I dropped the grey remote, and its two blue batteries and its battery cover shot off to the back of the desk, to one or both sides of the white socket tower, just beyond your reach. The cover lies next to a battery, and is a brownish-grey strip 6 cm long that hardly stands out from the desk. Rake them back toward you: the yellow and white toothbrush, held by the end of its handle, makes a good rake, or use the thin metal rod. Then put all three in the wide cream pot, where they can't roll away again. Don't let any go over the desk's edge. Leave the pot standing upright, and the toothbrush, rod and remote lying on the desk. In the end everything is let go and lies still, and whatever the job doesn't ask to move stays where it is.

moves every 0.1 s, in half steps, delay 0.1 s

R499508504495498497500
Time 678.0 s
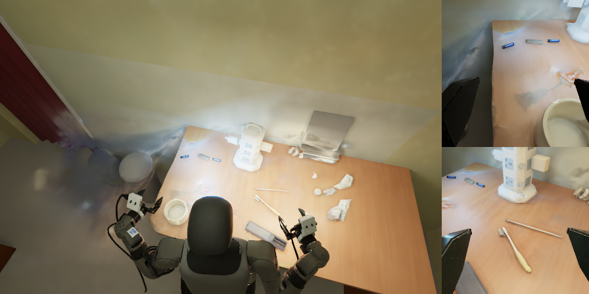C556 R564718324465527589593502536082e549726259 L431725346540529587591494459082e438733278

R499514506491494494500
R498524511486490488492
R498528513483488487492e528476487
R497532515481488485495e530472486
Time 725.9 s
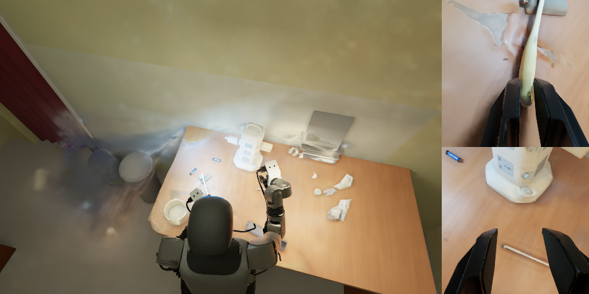C556 R546731370474568569594501534038e551721308 L484762360504568573577451541011e459739289

L513456536506502497490
L520482551502502498490
L525488569
L522490563502502500490
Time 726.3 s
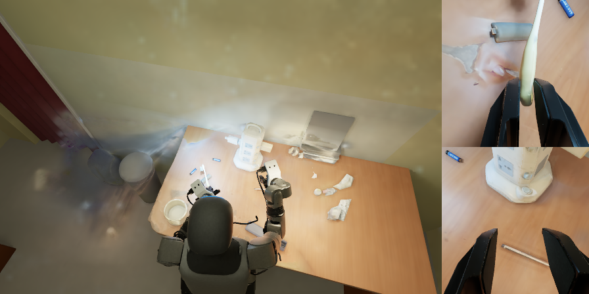C556 R546731370474568569594501534038e551721308 L487755367505567574578451539011e461737297

L522494563502504500490
L525492571
L528490574
L517494548
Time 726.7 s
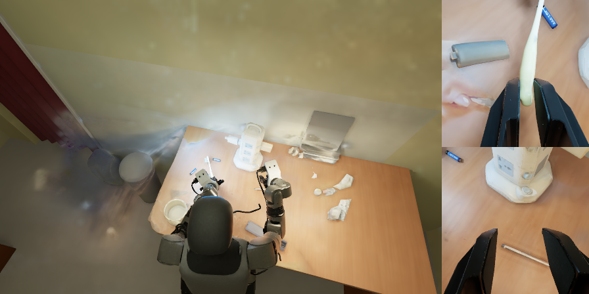C556 R546731370474568569594501534038e551721308 L492754379507567574579451537011e465733308

L509500539504500499490
L510496543506502499490
L513494546508502499490
L512494541506500499490e521478525
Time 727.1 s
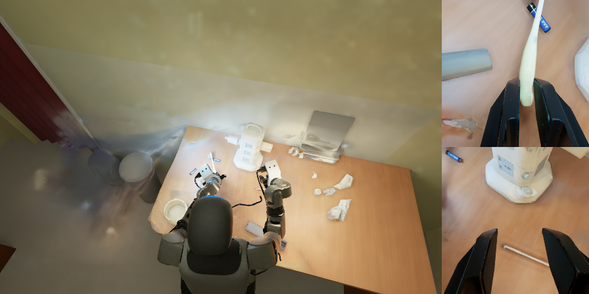C556 R546731370474568569594501534038e551721308 L494756385509568572579451537011e468729313

L508492535506498501490
L505488530508498501490
L501490526509500502490
L503488526508500501490
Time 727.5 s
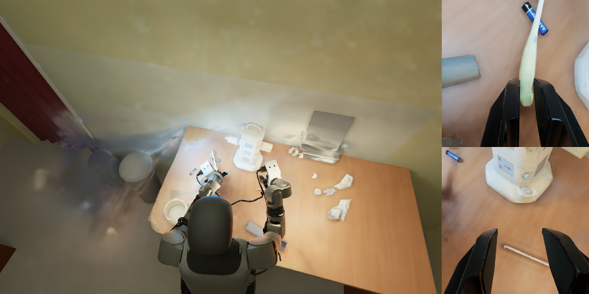C556 R546731370474568569594501534038e551721308 L496759388509569572579451538011e470726317

L505486528508500501490
L507488525510500500490
L504486522510500500490
L504482520511500502490
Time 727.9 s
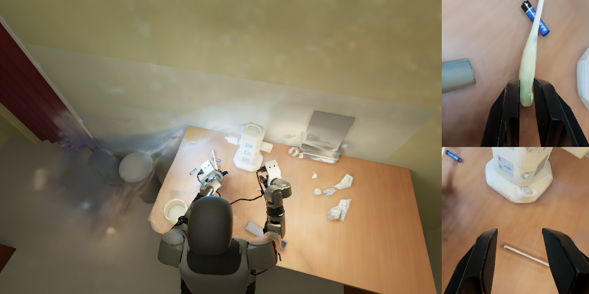C556 R546731370474568569594501534038e551721308 L496761390509569571579451538011e471725318

L503476518511500502490
L501474518510500500490
L503472516510500500490
L503472516510500500490
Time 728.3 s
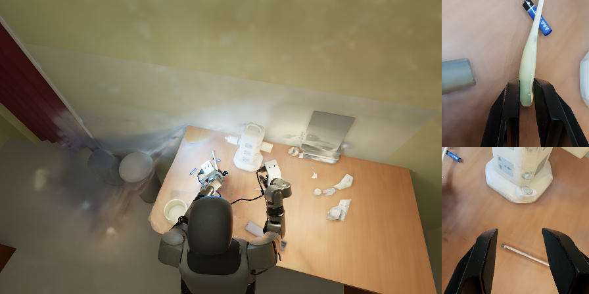C556 R546731370474568569594501534038e551721308 L496761391509569572579451538011e472724319

L500478512508500501490
L502484510
L501492506
L500496502
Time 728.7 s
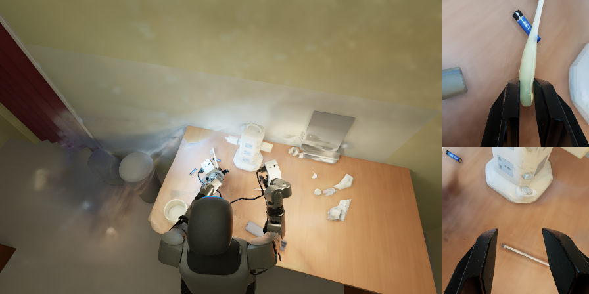C556 R546731370474568569594501534038e551721308 L497758392509567574579450536011e472724319

hold
hold
L500508500493502495490
L502514500488506490490
L506522497483508485490
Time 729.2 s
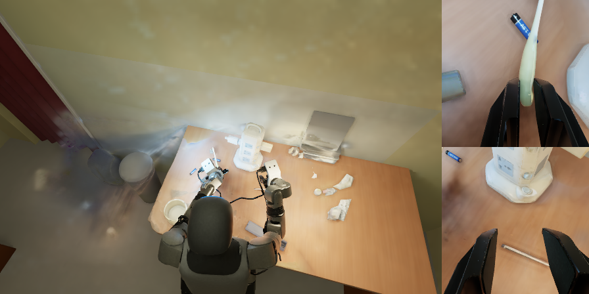C556 R546731370474568569594501534038e551721308 L497758393510567574579449535011e472723320

L509526492480510481490
L508518488485508486490
L505510485492506491490
L504504475497506496490
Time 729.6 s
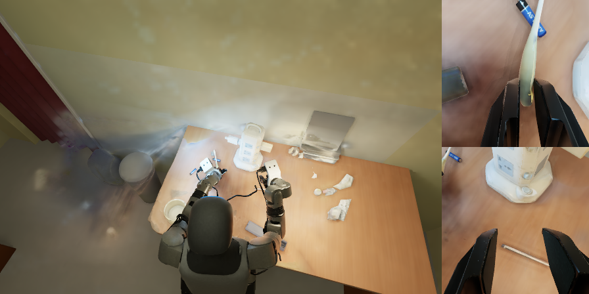C556 R546731370474568569594501534038e551721308 L497761392518572567577447536011e470722321

L502502465497510496490
L502498455499512496490
L507496452499512496490
L509496462500510498490
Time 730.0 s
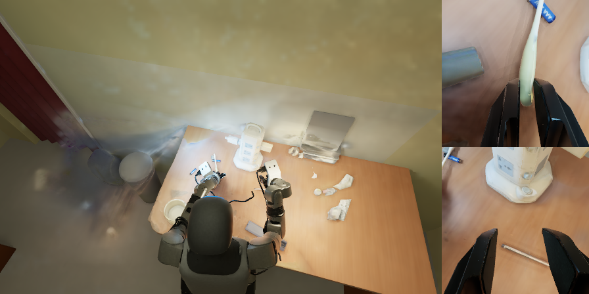C556 R546731370474568569594501534038e551721308 L496762386521572566578447533011e468727317

L508496468500508498490
L505498471500506498490
L505500471499506496490
L506500477499506496490
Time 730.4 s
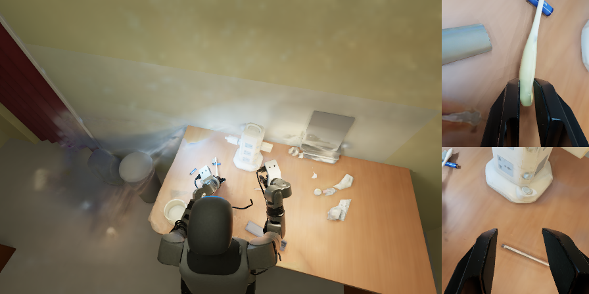C556 R546731370474568569594501534038e551721308 L496761381524572566579447530011e466731312

L505502481
L505502481
L504504479498504498490
L504504477
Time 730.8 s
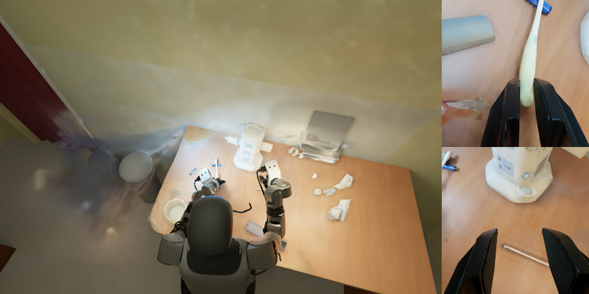C556 R546731370474568569594501534038e551721308 L496761378525571566579446528011e465732310

L507504480
L504504487
L504504491
L505506493
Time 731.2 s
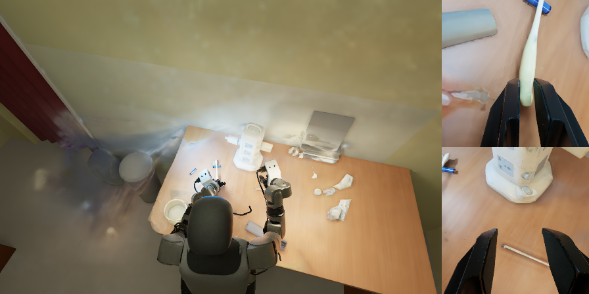C556 R546731370474568569594501534038e551721308 L496761377525571566580446527011e465733308

L505506493
L505506493
L503506493
L503504495
hold
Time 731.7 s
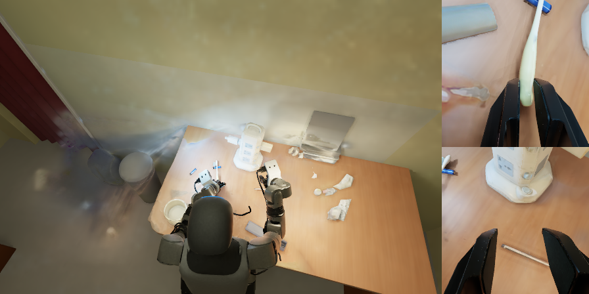C556 R546731370474568569594501534038e551721308 L497761376526571565579446528011e465733308

hold
hold
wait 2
L499500494500502500490
L498502490
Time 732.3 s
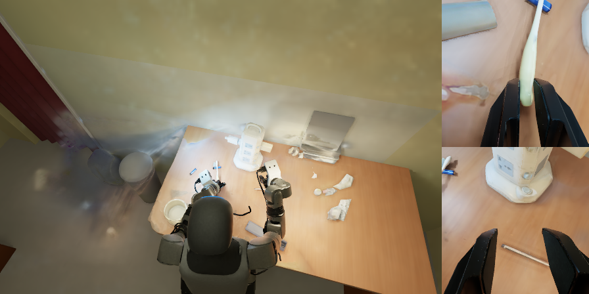C556 R546731370474568569594501534038e551721308 L497762376526572564579446528011e465734307

L498500480500506500490
L499498472500508500490
L501498459500510500490
L502498453500510500490
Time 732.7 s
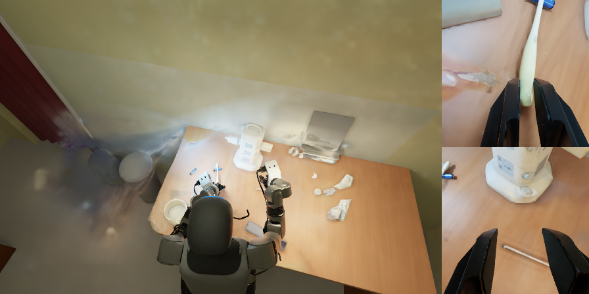C556 R546731370474568569594501534038e551721308 L497762372529572563580446526011e463735305

L501498451502510502490
L502496453502510502490
L503496461502508502490
L504494469502506500490
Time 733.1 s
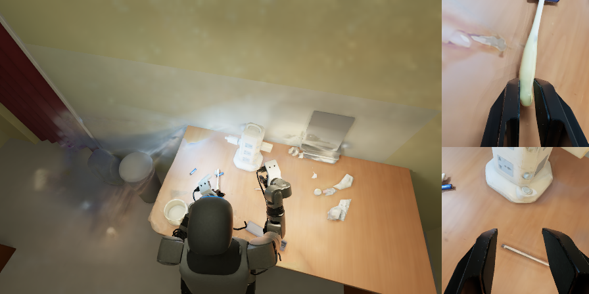C556 R546731370474568569594501534038e551721308 L497762363532572561581446521011e461737299

L501462492
L498428509
L498440513
L499472504
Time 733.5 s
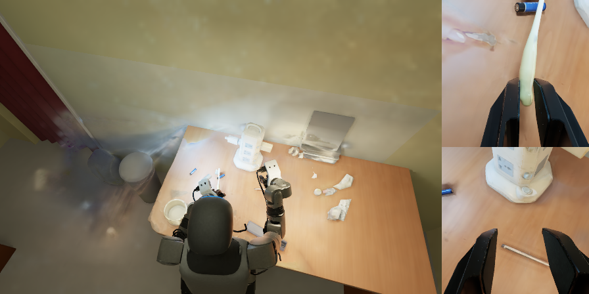C556 R546731370474568569594501534038e551721308 L498755362533572561582446519011e462737299

L496498499
hold
hold
hold
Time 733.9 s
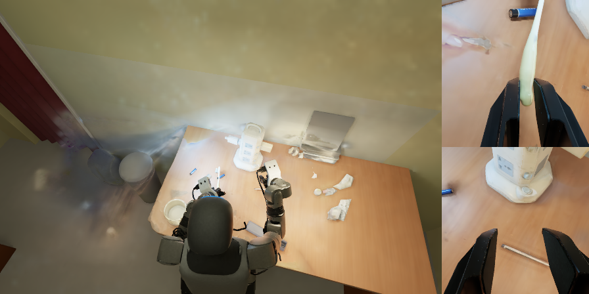C556 R546731370474568569594501534038e551721308 L498753362533572561582446519011e462737300

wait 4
L502502500501506504490
L502504500503510508490
L506506499507520517490
L512508498511526524490
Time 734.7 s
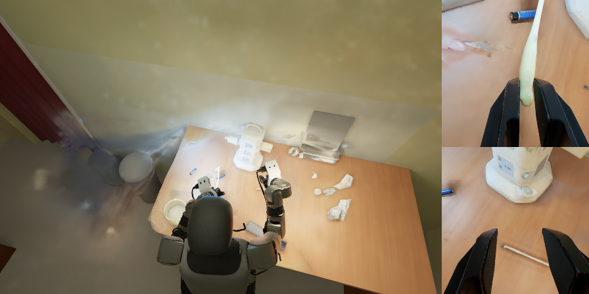C556 R546731370474568569594501534038e551721308 L497753362534572561584448515011e461737301

L512510498514532530490
L510514498514532532490
L508514499516534532490
L510514498516534532490
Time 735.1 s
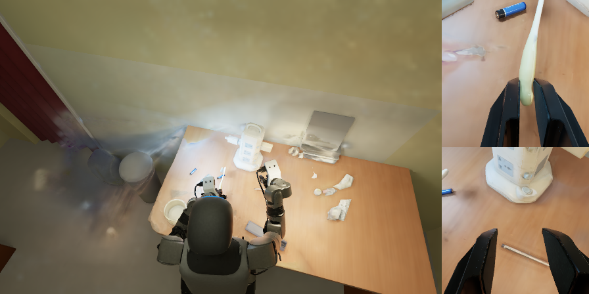C556 R546731370474568569594501534038e551721308 L499754362534572560592461495011e458735304

L508512499516534534490
L508512499514532534490
L506512499514532532490
L504514501514532532490
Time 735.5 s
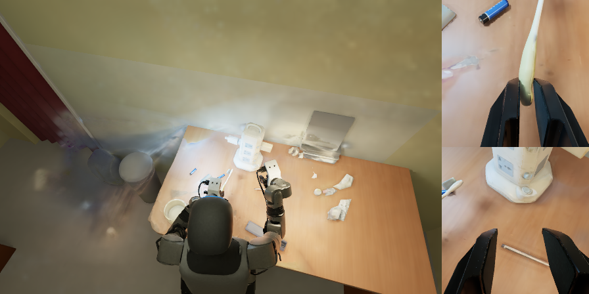C556 R546731370474568569594501534038e551721308 L502756361534573560594480472011e456733308

L504516501516528530490
L503520504513526528490
L499530504510516521490
L495538507506508513490
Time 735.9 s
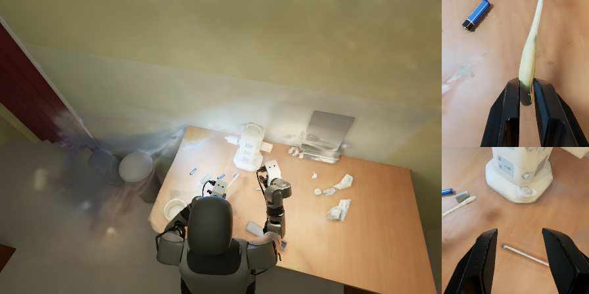C556 R546731370474568569594501534038e551721308 L503759360533574559588497453011e454731310

L496534509505502505490
L494528509
L494514509504496501516
L492506510502496502516
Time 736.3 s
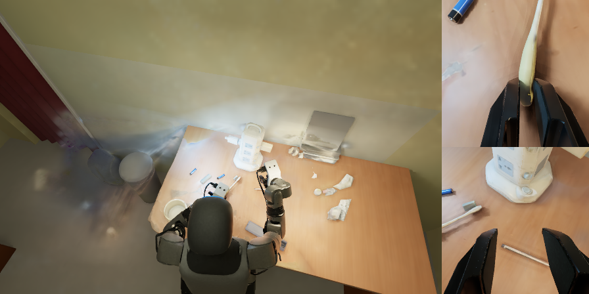C556 R546731370474568569594501534038e551721308 L504764359533574559586501450012e454731310

L492500512502496502512
L494500509
L492500510
L494498509
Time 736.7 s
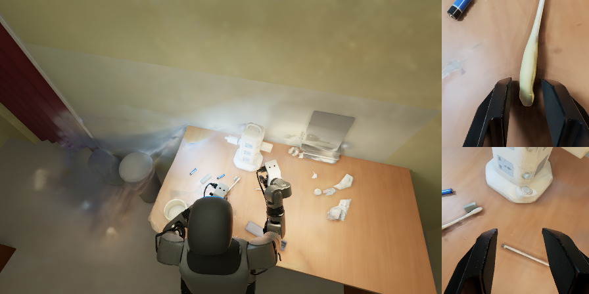C556 R546731370474568569594501534038e551721308 L503765359533574559587501450025e453731310

L496498509
L495476507
L499452504
L501456514502506498500
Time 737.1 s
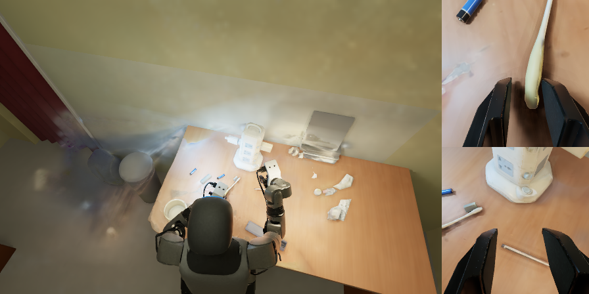C556 R546731370474568569594501534038e551721308 L502763361531573561588503452025e453731311

L503474526501514494500
L495488550503520493507
L492492565502524491507e482464536
L490492567505524493500
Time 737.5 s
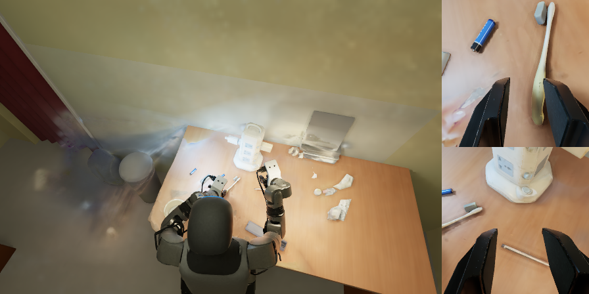C556 R546731370474568569594501534038e551721308 L502758367539571559583501444030e452727315

L493498542503514495500
L492500536504510497500
L496500535503512495500
L491496542504512497500
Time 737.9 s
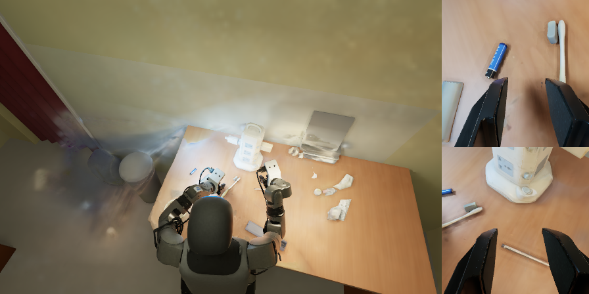C556 R546731370474568569594501534038e551721308 L502757375547569555577499436032e450723320

L490498536504510497500
L491500528502508498500
L492498524504506497500
L494496521
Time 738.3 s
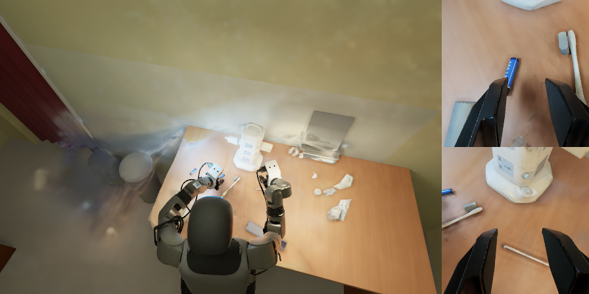C556 R546731370474568569594501534038e551721308 L501758380552567553572498431032e451719322

L493498520504504499505
L493502520502504500505
L495504519
L497502515502502500500
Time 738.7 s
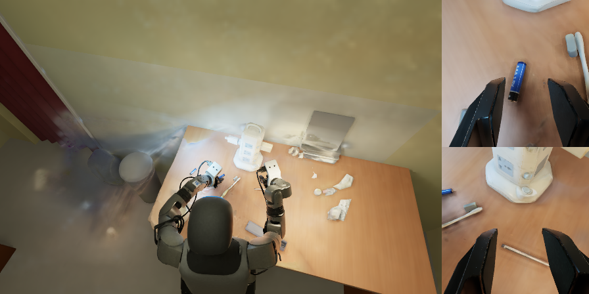C556 R546731370474568569594501534038e551721308 L500759383554566552570498429036e451718323

L496500511
L497496507
L499494506
L499492506
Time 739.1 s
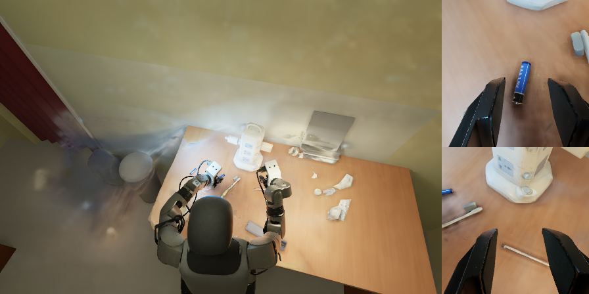C556 R546731370474568569594501534038e551721308 L500760384554566551570498428036e452718324

L499492506
L499494504
L498498502
hold
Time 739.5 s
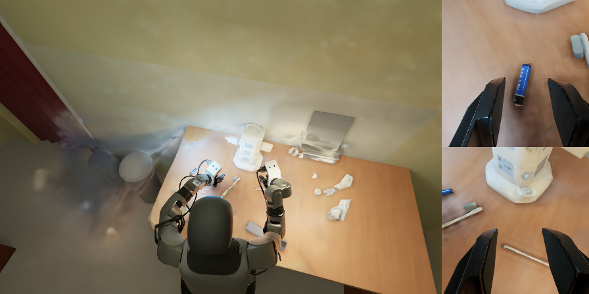C556 R546731370474568569594501534038e551721308 L500759384554566552570499428036e452718324

hold
L501508504
L503516508
L503532508500500500494
L503542506500502500494
L499536504
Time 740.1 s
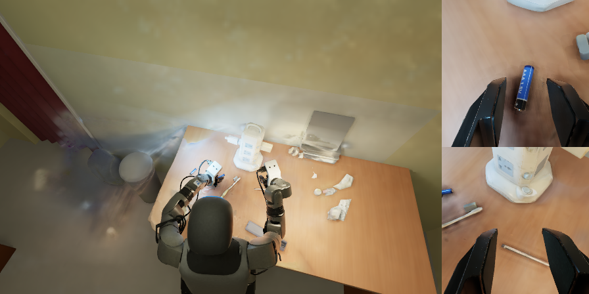C556 R546731370474568569594501534038e551721308 L501762385555565552570498429033e454718324

L496528501
L498514498500500502469
L504508497500500500469
L503506495500502500483
